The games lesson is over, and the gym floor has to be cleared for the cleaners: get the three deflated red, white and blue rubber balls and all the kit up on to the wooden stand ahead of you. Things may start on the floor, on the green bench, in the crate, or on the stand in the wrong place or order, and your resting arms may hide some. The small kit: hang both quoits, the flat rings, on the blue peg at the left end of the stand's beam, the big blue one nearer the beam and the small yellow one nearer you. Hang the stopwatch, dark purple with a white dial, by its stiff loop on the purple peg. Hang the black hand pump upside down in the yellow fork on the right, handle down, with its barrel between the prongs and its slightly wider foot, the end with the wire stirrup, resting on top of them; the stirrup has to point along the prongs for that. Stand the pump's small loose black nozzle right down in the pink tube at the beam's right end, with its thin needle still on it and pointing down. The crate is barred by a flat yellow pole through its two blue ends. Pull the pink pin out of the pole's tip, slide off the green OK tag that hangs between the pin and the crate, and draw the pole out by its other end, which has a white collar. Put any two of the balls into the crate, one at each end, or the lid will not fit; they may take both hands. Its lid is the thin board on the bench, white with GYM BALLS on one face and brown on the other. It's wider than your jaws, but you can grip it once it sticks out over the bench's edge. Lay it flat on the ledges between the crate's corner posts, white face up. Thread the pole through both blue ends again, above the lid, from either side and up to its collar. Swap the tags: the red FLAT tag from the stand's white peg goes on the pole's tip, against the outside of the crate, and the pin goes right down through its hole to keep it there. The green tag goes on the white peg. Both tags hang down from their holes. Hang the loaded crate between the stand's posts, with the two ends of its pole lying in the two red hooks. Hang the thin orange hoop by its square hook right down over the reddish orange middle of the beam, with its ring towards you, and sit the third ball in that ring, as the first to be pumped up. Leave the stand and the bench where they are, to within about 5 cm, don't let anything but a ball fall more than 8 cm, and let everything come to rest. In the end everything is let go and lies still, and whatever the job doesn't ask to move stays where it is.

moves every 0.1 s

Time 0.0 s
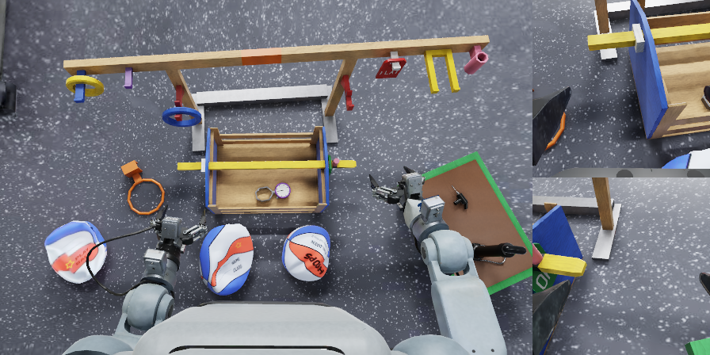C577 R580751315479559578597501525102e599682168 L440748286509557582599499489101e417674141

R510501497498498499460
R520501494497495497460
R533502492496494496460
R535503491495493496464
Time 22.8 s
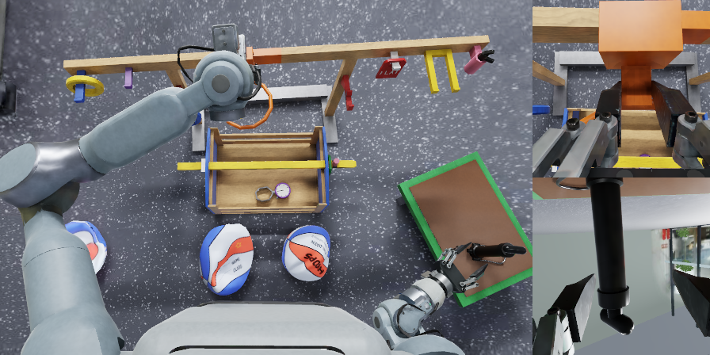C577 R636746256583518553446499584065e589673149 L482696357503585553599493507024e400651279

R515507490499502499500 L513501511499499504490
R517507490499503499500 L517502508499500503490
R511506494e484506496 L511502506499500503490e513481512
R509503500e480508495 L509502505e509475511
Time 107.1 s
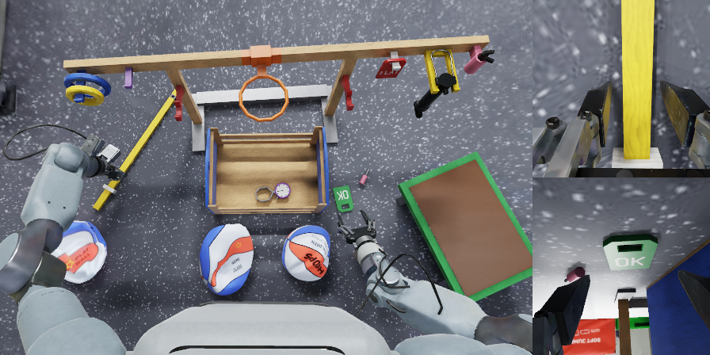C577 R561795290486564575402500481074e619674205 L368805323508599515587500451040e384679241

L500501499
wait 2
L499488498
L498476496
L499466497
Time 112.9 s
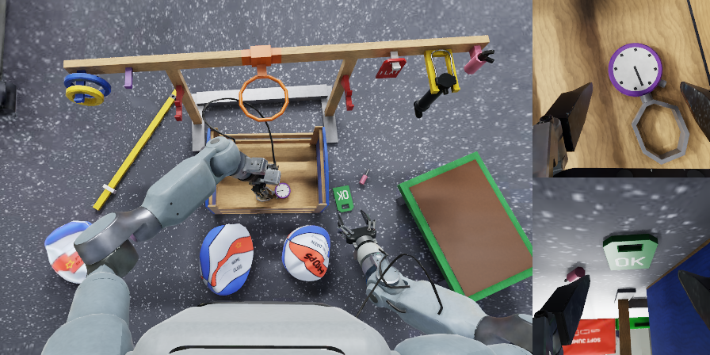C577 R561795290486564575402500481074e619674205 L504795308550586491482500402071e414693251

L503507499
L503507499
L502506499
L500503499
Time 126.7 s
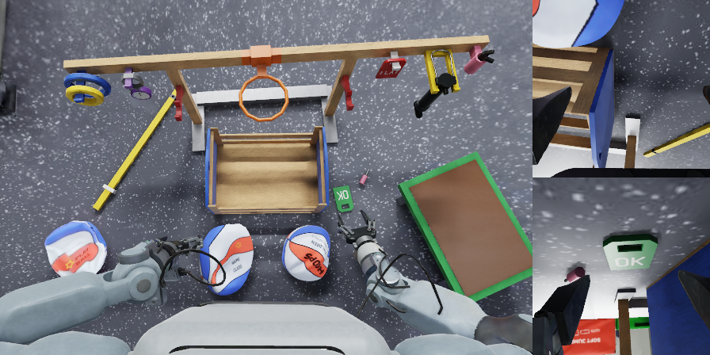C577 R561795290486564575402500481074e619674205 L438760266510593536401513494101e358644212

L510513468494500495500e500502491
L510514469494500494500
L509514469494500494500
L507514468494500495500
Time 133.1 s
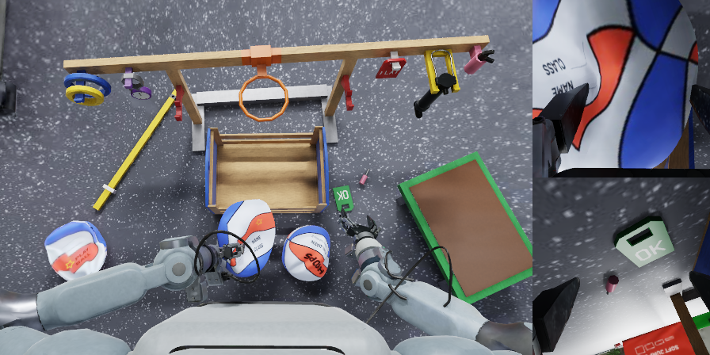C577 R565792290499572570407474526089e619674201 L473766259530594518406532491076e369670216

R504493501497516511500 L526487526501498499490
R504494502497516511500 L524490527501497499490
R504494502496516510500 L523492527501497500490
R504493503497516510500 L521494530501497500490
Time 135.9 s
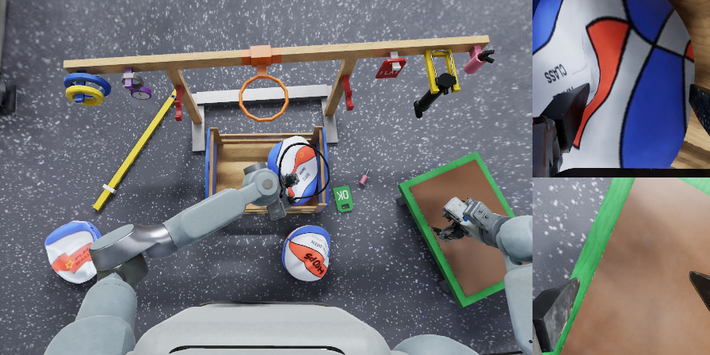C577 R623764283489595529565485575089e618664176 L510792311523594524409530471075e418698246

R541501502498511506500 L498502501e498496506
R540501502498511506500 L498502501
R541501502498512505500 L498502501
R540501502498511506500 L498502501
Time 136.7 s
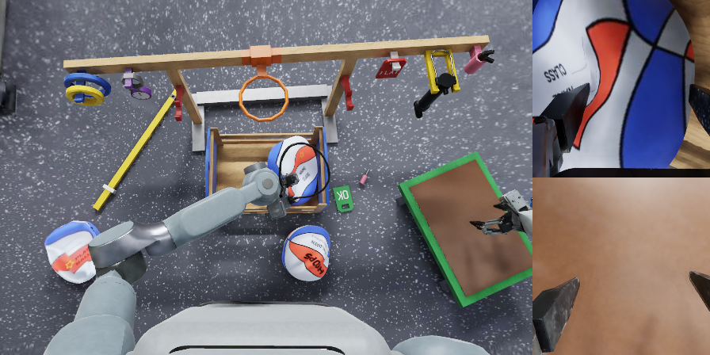C577 R651765284481594527585502553089e622666190 L510792311523594525409530471075e418697248

R520502501499506503500
R519502500498506504500
R521500501499506503500
R516501501499505503500
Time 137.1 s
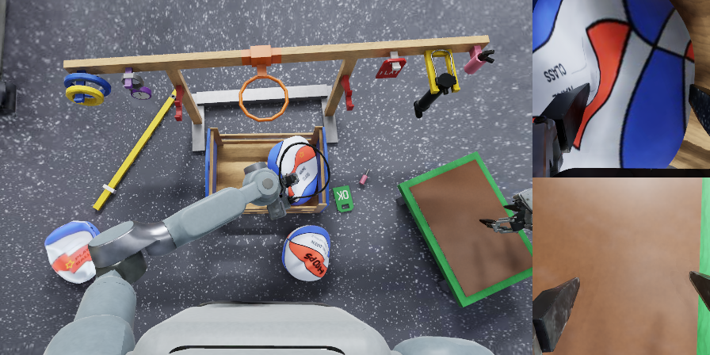C577 R659765285479594527588507546089e623666196 L510792312523594525409530471075e418697248

R513501500499504503500 Le498496505
R512500500500503502500e505494511 Le498496506
R510500500e505493509
R510502498498502501500
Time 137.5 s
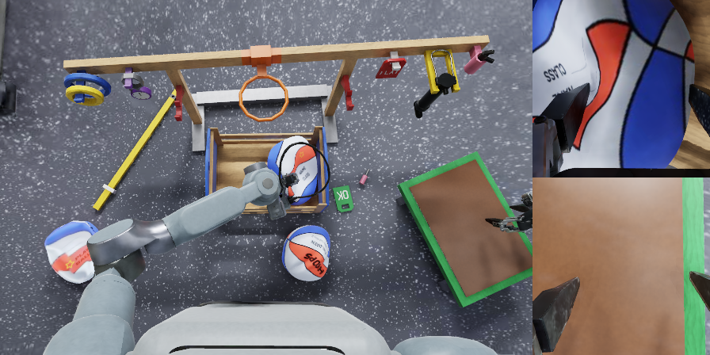C577 R664766285476593527590511542089e624665201 L510792312523594525409530471075e418696249

R508501499499503501500
R509500500500503501500
R507500500
R504500500
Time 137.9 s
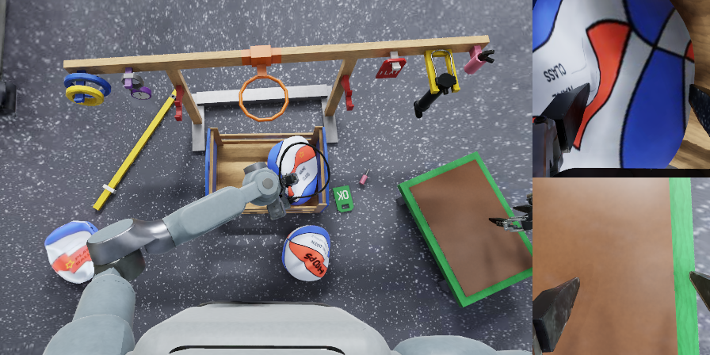C577 R666766285476593527591512539089e624665203 L510792312523594525409530471075e417696249

hold
hold
hold
R501506500 L500501499500500500527
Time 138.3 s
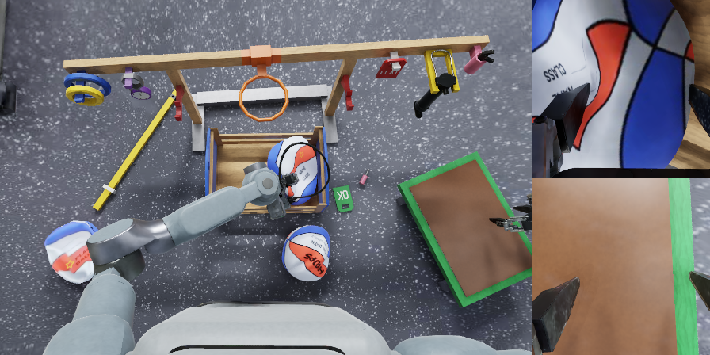C577 R667766285476593527591512539089e624665204 L510792312523594525409530471077e417696249

R500513500 L500501499500500500527
R499517500 L501500500500500500522
R499517500 L505498499500500499506
R496511499 L505498499
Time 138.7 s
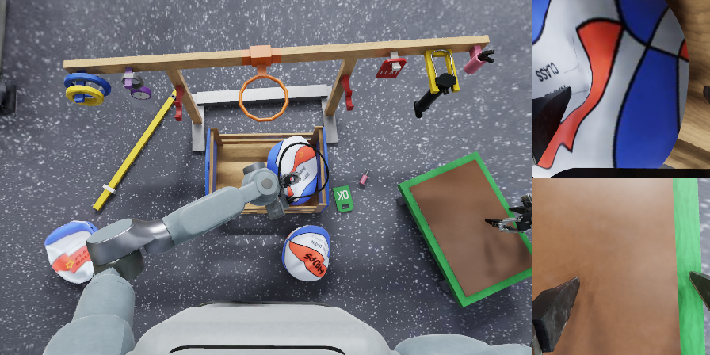C577 R666772285476593527591512539089e623668206 L508793312522594525409529471101e417696249

R492506497 L504498499
R487503495500499500500 L501487496
R484501495500498500500 L497475493
R480500494500497501500e502493483 L494468493
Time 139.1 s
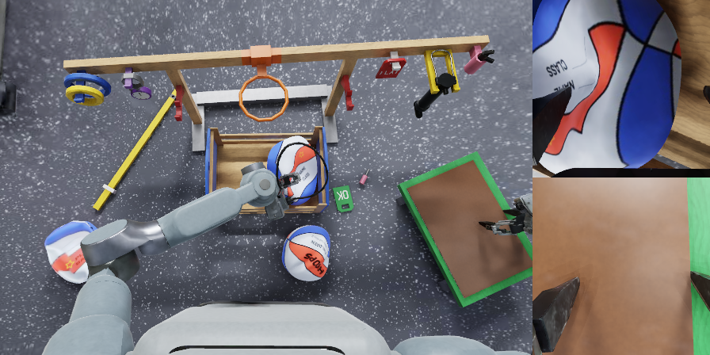C577 R661773283476593527591512541090e623668201 L507787310522594524409529471101e414695248

R478501493500497501500e502492483 L494466492
R480502490498496500500 L490469493499496494465
R478502491499496500500 L485473495497492490465
R479500493500497500500 L477480496496489488474
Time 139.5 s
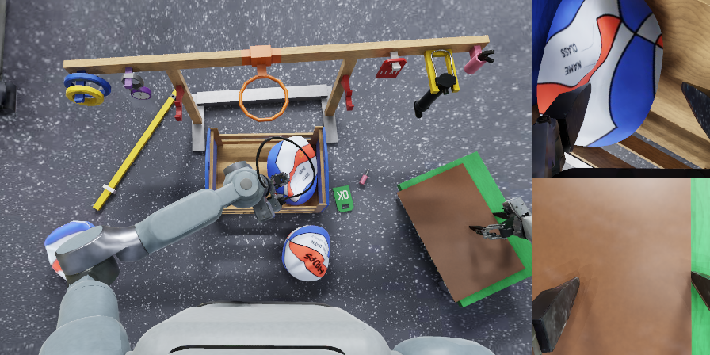C577 R654773280475593525589512545090e623665195 L502776307529593523415536463070e403692243

R478500492500497500500 L479481496496488486492
R488492496 L477483496495488486500
R498484500 L477482496495488486500
R505478504 L476482497495487487500
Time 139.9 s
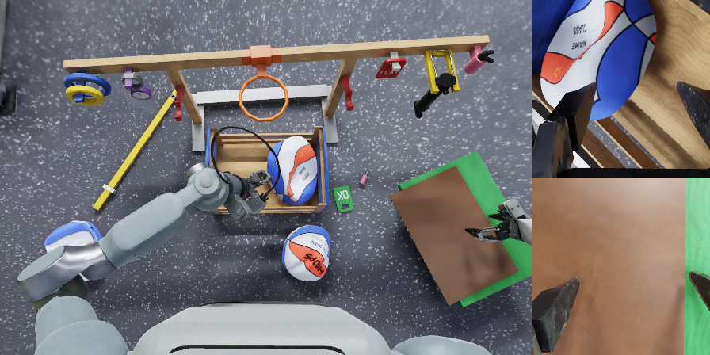C577 R650770279474593524587512547090e624663191 L495770305542587523430548448066e391689234

R506477504 L476483496495487487500
R505479503 L477483496495488487500
R505480503 L475484496495488487500
R502488502 L476483496496488487500
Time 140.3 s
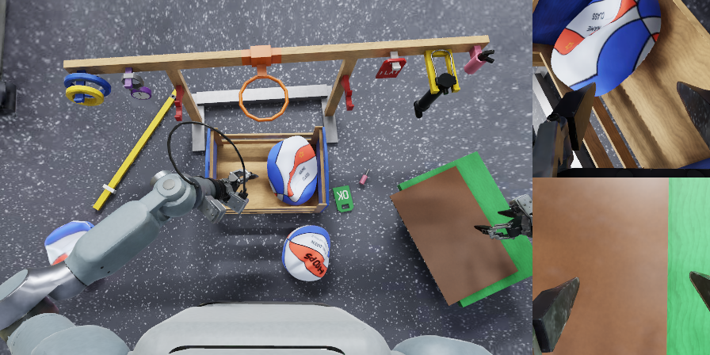C577 R652761280474593525587512547090e626659190 L484762303556578527454556431066e379682221

R501496501 L475484495495488487500
L476485495495487487500
L475487496495487488500
L476490494495487489500
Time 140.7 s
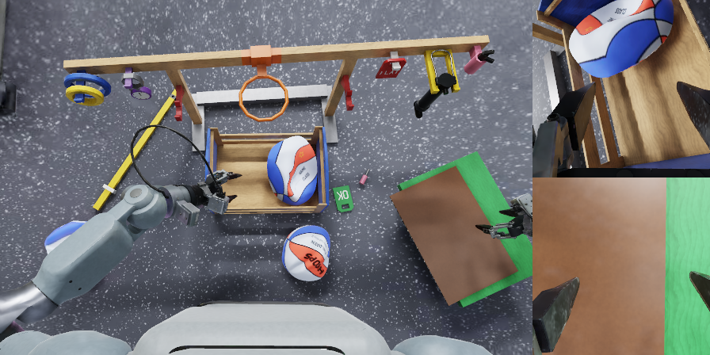C577 R652761280474593525587512547090e626658190 L476756302564570532477558422066e372675212

L475492495495486490500
L475495494494485490500
L475496495494484491500
L476497494495484492500
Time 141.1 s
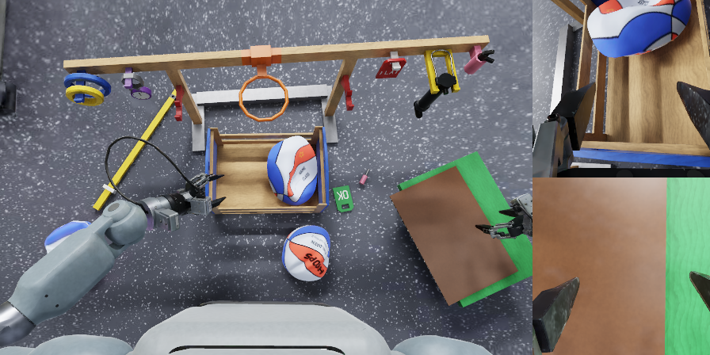C577 R652761280474593525587512547090e626658190 L465752301566561544508552415066e367666202

L477497494495485492500
Re502495501 L476498494494485491500
Re503495501 L476498495494485491500
L476498494494485492500
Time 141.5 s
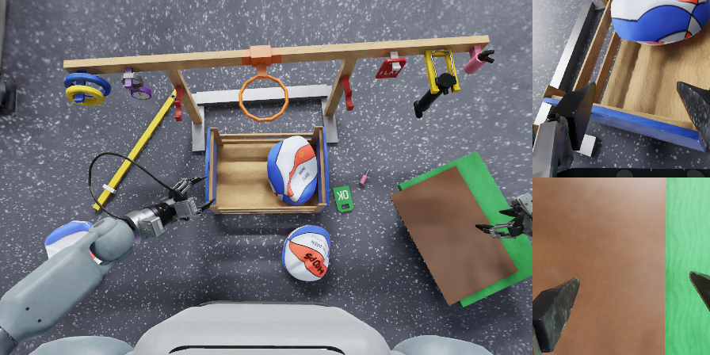C577 R652761280474593525588512547090e626657190 L455751299562557554534543416066e364660196

L477497494494485492500
L477497494495485491500
L477497494495484491500e497487486
L476498494494484492500
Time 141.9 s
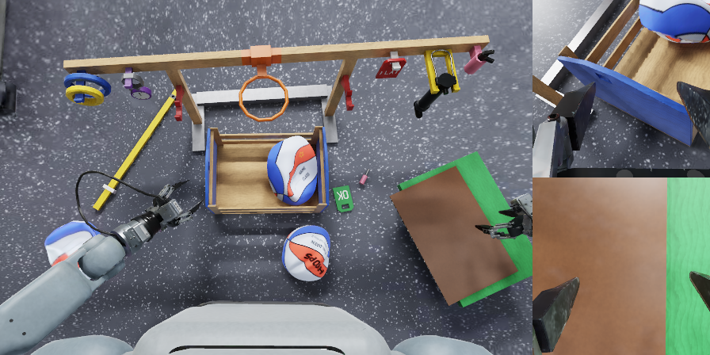C577 R652761280474593525588512547090e626657190 L445750297555553564558530425066e362653191

L477496495494485492500
L477497495494485493500
L477498494494484493500
L477498493494484494500
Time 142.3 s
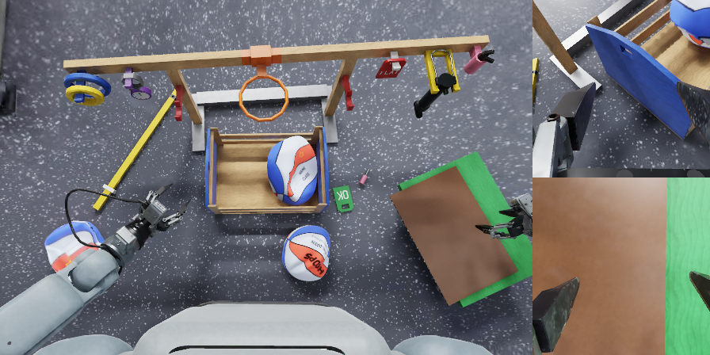C577 R652761280474593525588512547090e626657190 L434749295545553572578517439066e360647188

L477499493494484496500
L477500494493483497500e499489491
L477501493492483497500
L477500493493483498500
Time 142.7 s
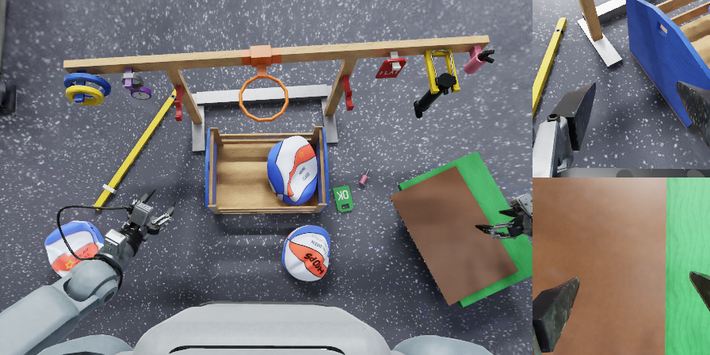C577 R652761280474593525588512547090e626657190 L425749293530558575590508457066e360643185

L477500493493484498500
L478500493493484498500
L477500495493484498500
L478500494493483498500
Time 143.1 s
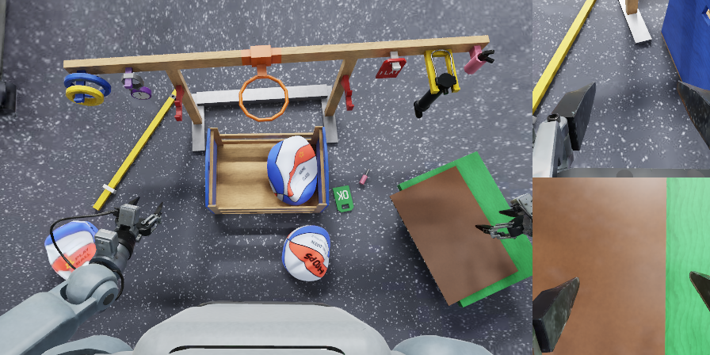C577 R652761280474593525588512547090e626657190 L413751290511567573599501484066e360640182

L477500495493483498500e506504484
L478499495493483498500
L476498496493483498500
L477499496493483498500
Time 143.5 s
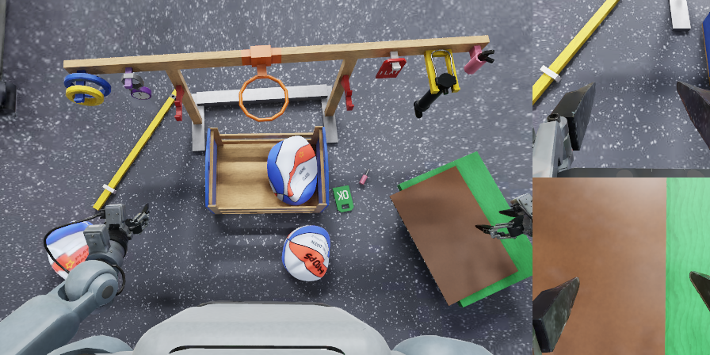C577 R652761280474593525588512547090e626657190 L402752286495575566599498510066e363643177

L476499496493483498500
L476500496493484498500
L475501496493484499500
L473506493491485499500e507515495
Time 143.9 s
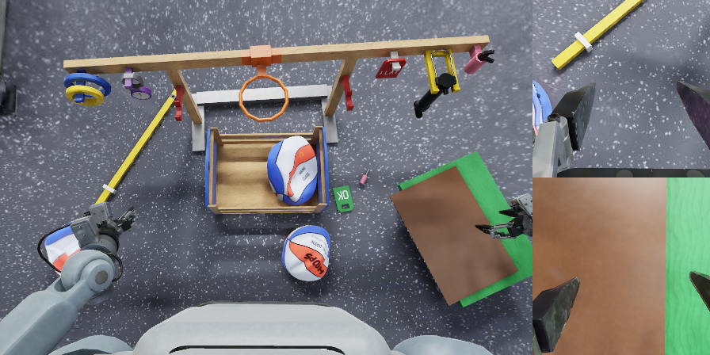C577 R652761280474593525588512547090e626657190 L392753282483583552594498534066e365647174

L472509491490486499500e506515498
L469512489490488500500
L471514488489490499500
L471516486489491499500
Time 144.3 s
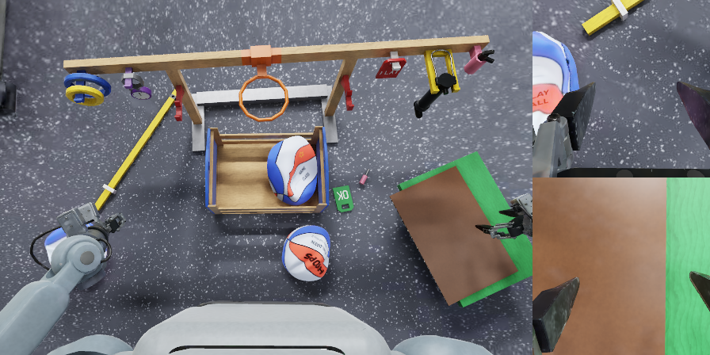C577 R652761280474593525588512547090e626657190 L382759276478591534587503549066e366651175

L470516488490491500500
L471517485489492500500
L472517485488492500500
L471518485488492500500
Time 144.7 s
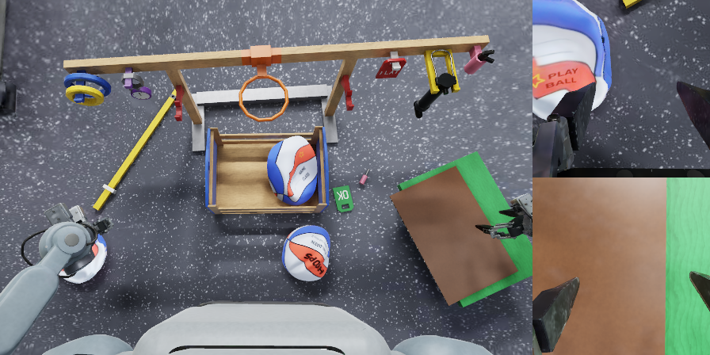C577 R652761280474593525588512547090e626657190 L371766269476596516581511558066e365653180

L473518487490493500500e492497522
L481511492494495501500e491492519
L485512496496497501500
L490516496496498500500
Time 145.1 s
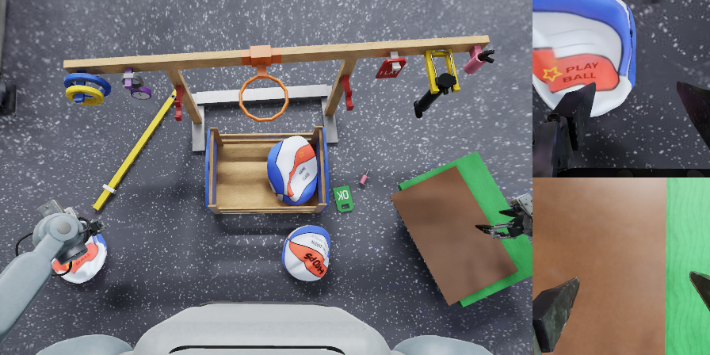C577 R652761280474593525588512547090e626657190 L365772265475597506577516562066e363652186

L490516496497498500500
L492513497e497499510
L494511498e496496511
L495509499
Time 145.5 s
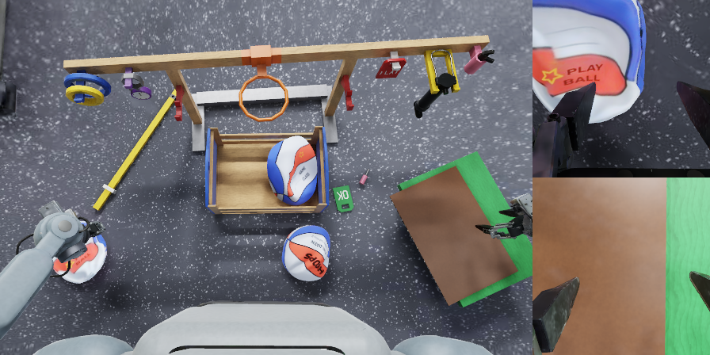C577 R652761280474593525588512547090e626657190 L362777264476597504576517563066e362653189

L497508500
L497507500
L497508500e498500508
L498508500e498499509
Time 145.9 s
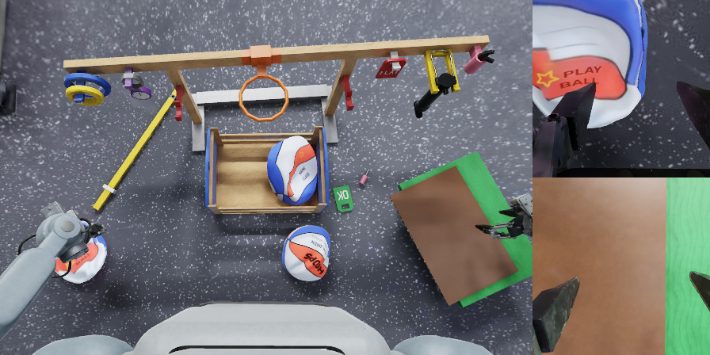C577 R652761280474593525588512547090e626657190 L362780264476597504576517563066e362654190

L497505500
L498503500
L498501501
hold
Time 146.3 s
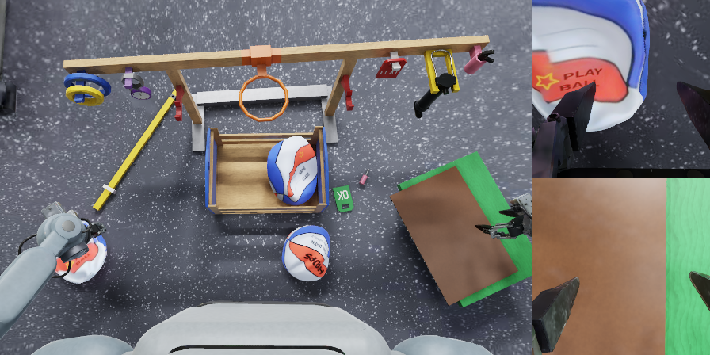C577 R652761280474593525588512547090e626657190 L361781264475597503576517563066e362655191

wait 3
L498507500
L497514500
L496517499
L496517500
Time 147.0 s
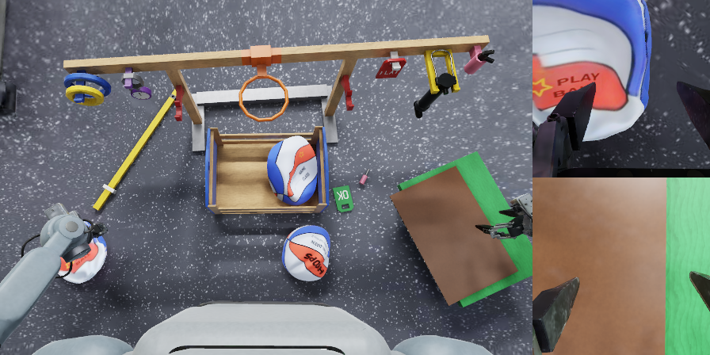C577 R652761280474593525588512547090e626657190 L360786265475597504576517562066e364658191

L495517501e503509508
L495517500e502508509
L494516500
L495517500
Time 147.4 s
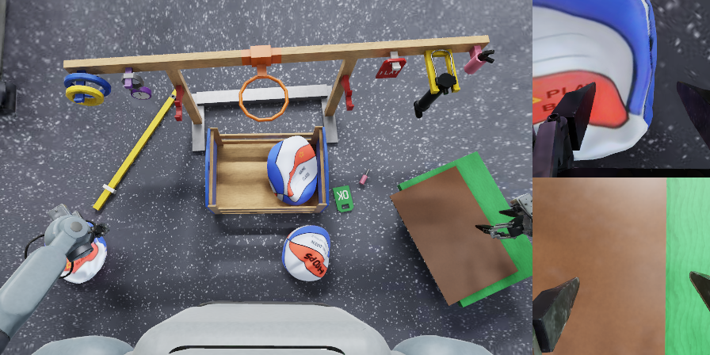C577 R652761280474593525588512547090e626657190 L358792265475597504576517562066e365662193

L498511500499500500460
L498503500499500500460
L498499501500500500460
L500500501500500500465
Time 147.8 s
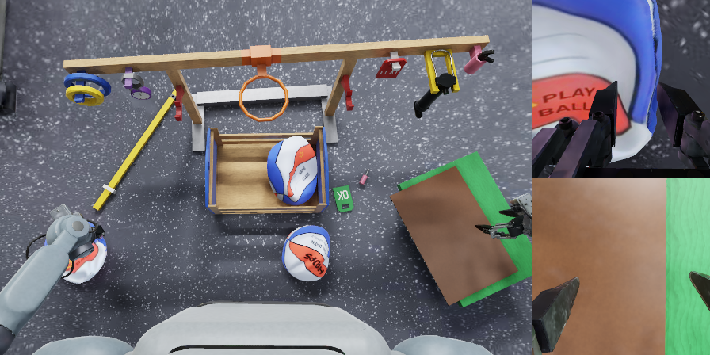C577 R652761280474593525588512547090e626657190 L358795265475597503576518562029e366664194

L501500501500500500471
L501500501500500500473
L500500501500500500474
L500500501500500500474e498497503
L500491500e494489503
